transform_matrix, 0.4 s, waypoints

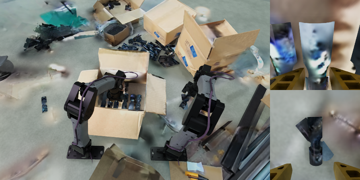R 331 -379 106, 16 -7 -98, -58 -82 -3, 54. L 324 86 19, -1 1 -100, -6 -100 -1, 31. Camera -90 -34 869, 51 0 -86, 2 -100 1
right matrix: 0.802 -0.576 0.160 0.331 -0.572 -0.817 -0.074 -0.379 0.173 -0.033 -0.984 0.106; gripper: 0.054
left matrix: 0.998 -0.057 -0.010 0.324 -0.057 -0.998 0.006 0.086 -0.010 -0.006 -1.000 0.019; gripper: 0.031

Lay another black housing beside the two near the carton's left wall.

right matrix: 0.814 -0.578 0.062 0.332 -0.578 -0.816 -0.030 -0.380 0.068 -0.012 -0.998 0.061
left matrix: 0.998 -0.058 -0.019 0.321 -0.057 -0.998 0.007 0.085 -0.019 -0.006 -1.000 0.022; gripper: 0.046
